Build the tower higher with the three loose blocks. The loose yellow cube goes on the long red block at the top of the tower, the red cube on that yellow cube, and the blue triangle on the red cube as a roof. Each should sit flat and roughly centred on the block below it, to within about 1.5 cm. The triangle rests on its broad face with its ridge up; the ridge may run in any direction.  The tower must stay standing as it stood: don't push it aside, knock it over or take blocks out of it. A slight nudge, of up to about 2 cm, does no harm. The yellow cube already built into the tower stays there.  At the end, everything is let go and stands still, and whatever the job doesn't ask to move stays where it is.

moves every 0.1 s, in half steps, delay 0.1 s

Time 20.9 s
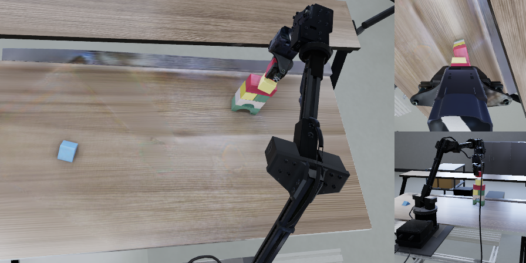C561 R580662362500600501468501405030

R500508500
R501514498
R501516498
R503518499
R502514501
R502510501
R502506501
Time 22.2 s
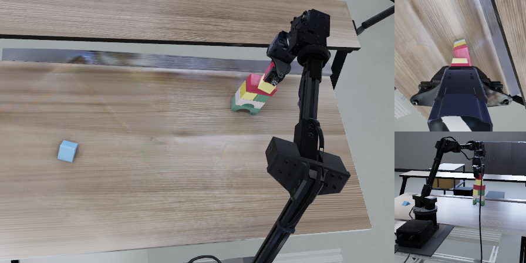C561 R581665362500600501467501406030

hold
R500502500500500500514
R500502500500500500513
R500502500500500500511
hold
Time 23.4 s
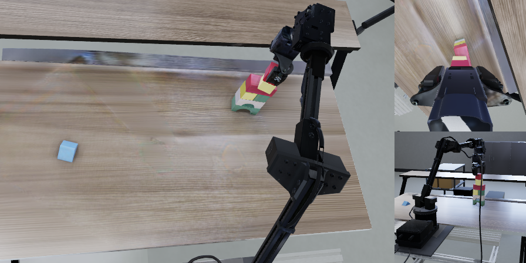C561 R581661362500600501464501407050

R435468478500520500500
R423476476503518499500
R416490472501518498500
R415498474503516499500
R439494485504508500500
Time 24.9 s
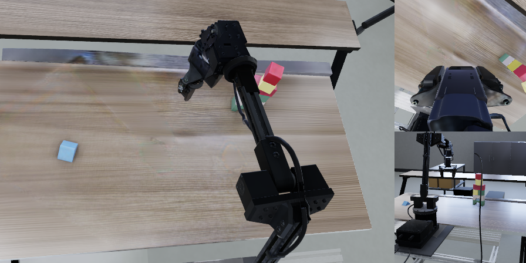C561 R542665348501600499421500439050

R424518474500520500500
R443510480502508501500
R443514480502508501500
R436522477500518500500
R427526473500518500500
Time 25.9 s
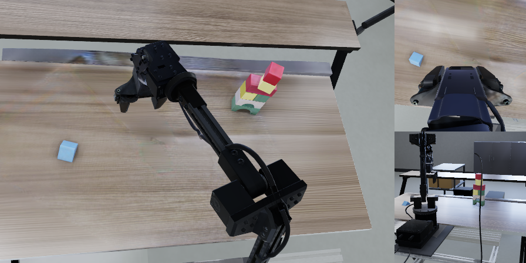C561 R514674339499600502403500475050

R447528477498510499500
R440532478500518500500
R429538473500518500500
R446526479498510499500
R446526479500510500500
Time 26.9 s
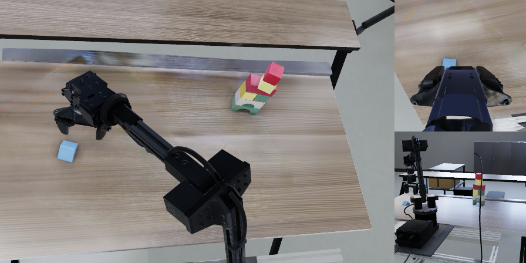C561 R491689330500600499400500506050

R474522491502506501500
R478520490500506500500
R478514490
R479512493501502503500
R481512494501504503500
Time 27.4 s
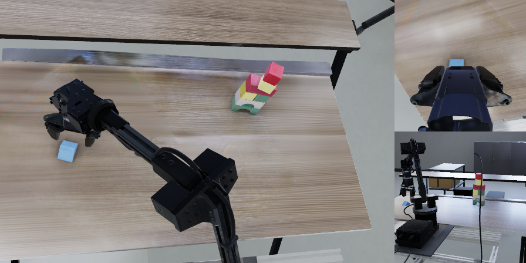C561 R488694329500600499401501512050

R481510494502504501500
R482510492500504500500
R484508491
R487502494
R490500498
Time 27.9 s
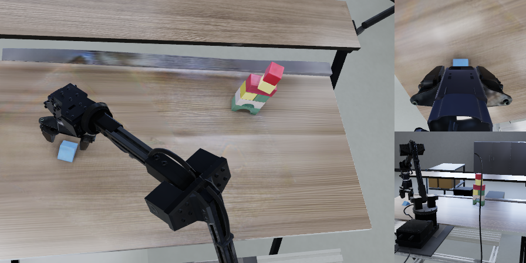C561 R486696328501600499401501516050

R493498497
R493500495
R493498497
R493498497
R494498498
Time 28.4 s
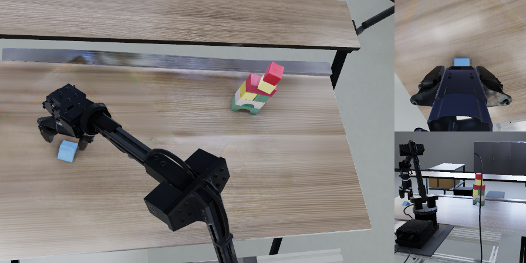C561 R485696328500600499401500515050

hold
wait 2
R504512495
R508522491
R510522487
R508522491
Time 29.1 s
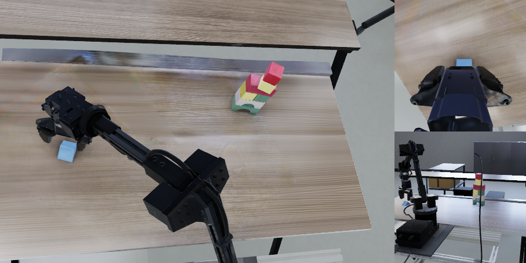C561 R484697328499600501401498515050

R504518495
R506520496
R506522496
R506520496
R505520493
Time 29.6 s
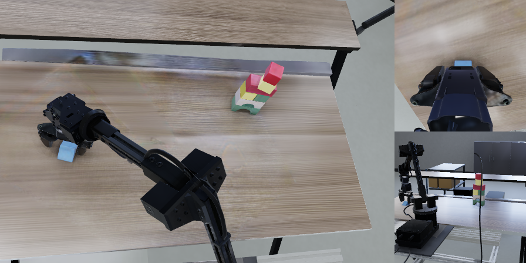C561 R484702327499600501401498515050

R505514493498500499460
R507508494498500499460
R504504495499500497463
R503504497499500497472
R504504495498500499472
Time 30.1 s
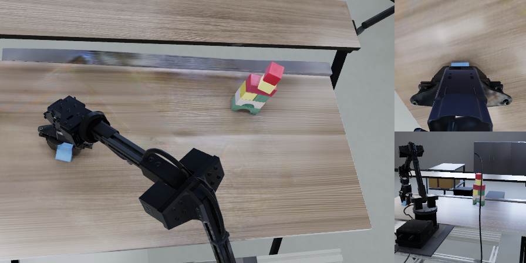C561 R485703327498600501401498516029

R504504495498500499472
R503504497
R505504498
R505502498
R503502497
hold
R508478501
R515456505
R546434520500504500490
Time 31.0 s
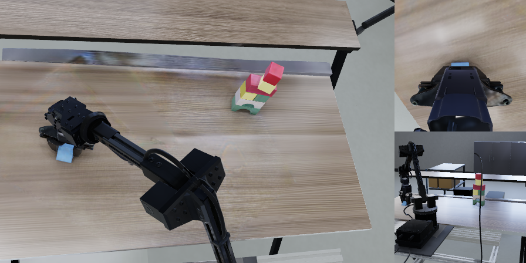C561 R485703327499600501401499516029

R570416535503508503490
R586408548505510504490
R596412555505512504490
R600418552505510504490
R602420551505510504490
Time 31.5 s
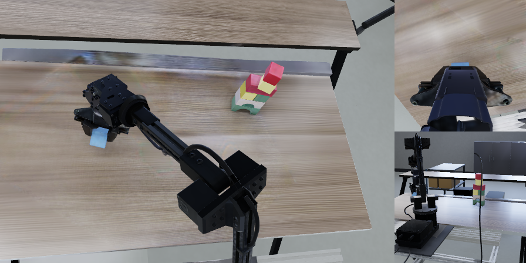C561 R503688332501600499402501518029

R589430545505512504490
R577440538506510502490
R571446533506508502490
R545458526505506504490
R548458525506506502490
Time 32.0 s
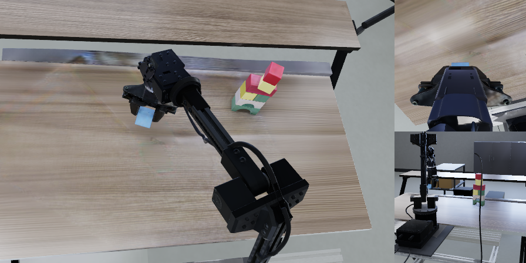C561 R521678339501600498403501523029

R557452529506506502490
R567444536506508502490
R551456529506506502490
R552458527506506502490
R562452529506506502490
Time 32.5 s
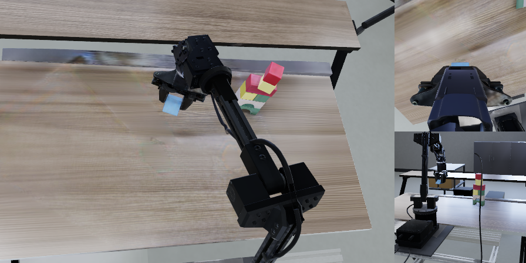C561 R533671344501600497403501525029

R569448532506506501490
R552460525506506501490
R552462525506506502490
R562458527504506502490
R573456532504508500490
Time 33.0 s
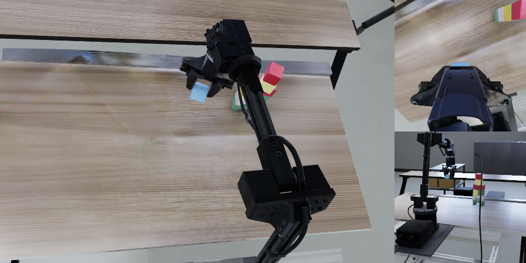C561 R545663349500600499404500526029

R556470522504506500490
R554476521502506501490
R563470525
R576468531504506500490
R558478521503508499490
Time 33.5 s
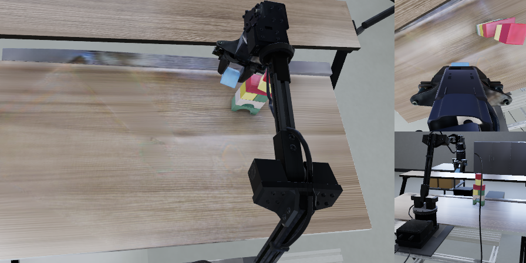C561 R558656355500600500404500528029

R557480518502508501490
R564478523
R566480524503506499490
R561484520501508498490
R536490511
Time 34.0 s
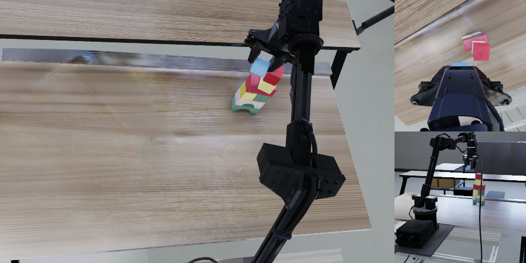C561 R571652360500600501405500532029

R530500511
R529504508
R531502509
R527500507
R524498506502504501490
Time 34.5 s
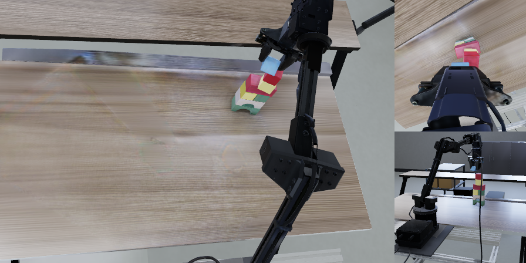C561 R576654362500600500406500533029

R522498505
R523498503
R523496503
R520496504
R514494504
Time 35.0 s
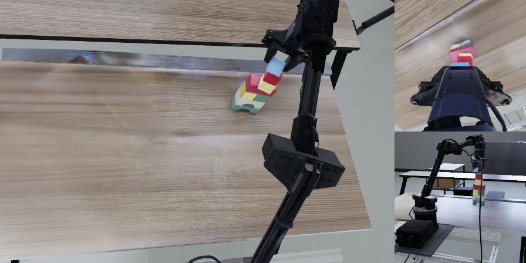C561 R580656363500600500406500534029

R510492502
R509490500
R507490499
R506488501
R506488501
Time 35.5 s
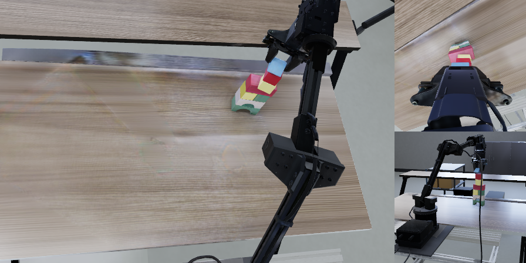C561 R580656364500600500406500534029

R507492499
R504496500
R502494501
hold
hold
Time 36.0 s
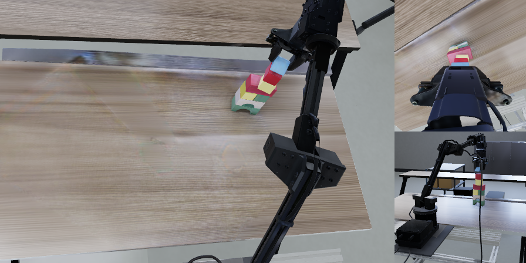C561 R581655364500600501406500534029

hold
R498506499
R498514499
R498514499
R499514502
R500508500
hold
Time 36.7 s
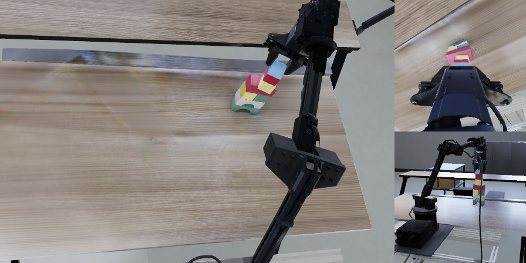C561 R581658363500600498406500535029

hold
hold
hold
hold
hold
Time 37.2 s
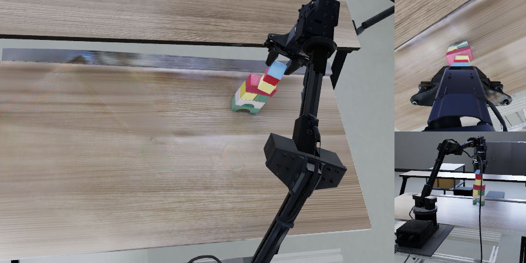C561 R581658363500600499406500535029

hold
R499500502501500498514
R499502502501500498514
R497500501500500500512
hold
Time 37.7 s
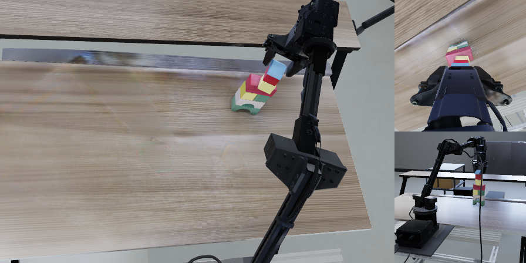C561 R581659363500600499406500535041

hold
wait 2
R500482500500500500509
R500468500500500500509
R498450484502500501505
R495446467
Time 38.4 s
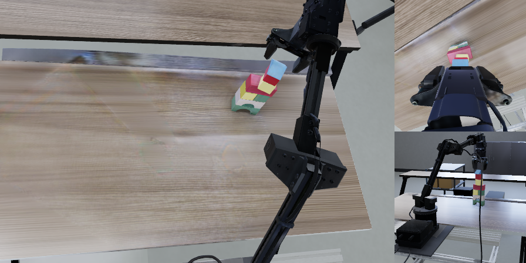C561 R581654363500600501406500534050

R490450452
R487450444
R492466464
R497480488
R501494498
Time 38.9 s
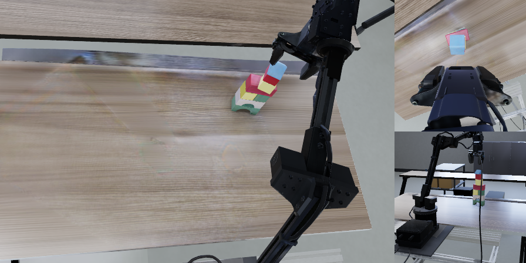C561 R579645354500600499406500535050

hold
hold
hold
hold
hold
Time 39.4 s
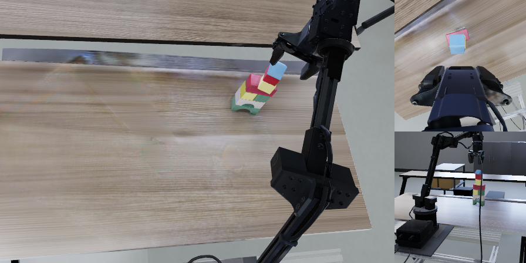C561 R579645354500600499406500535050

hold
hold
hold
hold
hold
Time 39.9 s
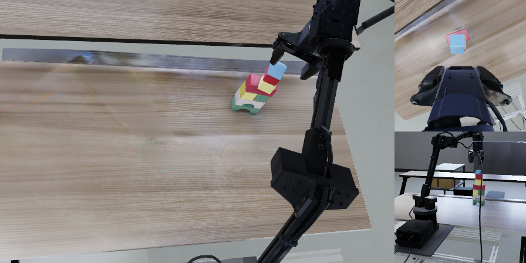C561 R579645354500600500406500535050

hold
hold
hold
hold
hold
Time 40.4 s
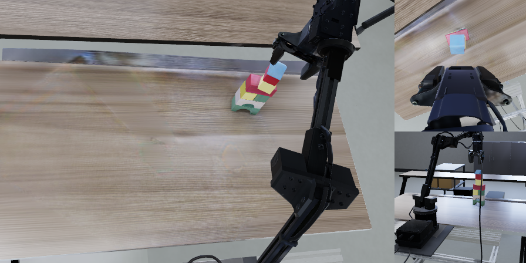C561 R579645354500600500406500535050

done
